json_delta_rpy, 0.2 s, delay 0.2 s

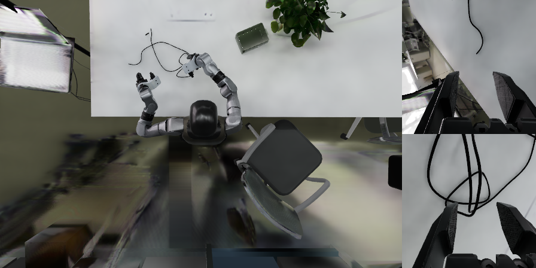R 356 75 91, 21 45 -87, 77 47 43, 46. L 259 332 155, 68 34 -65, -60 -25 -76, 40. Camera -4 17 1333, -3 0 -100, 0 -100 0

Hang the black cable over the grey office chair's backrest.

{"right": {"position": {"x": 0.7, "y": 1.3, "z": -5.8}, "rotation": {"roll": -1.6, "pitch": -1.0, "yaw": 0.1}, "grip": 0.40}, "left": {"grip": 0.50}}
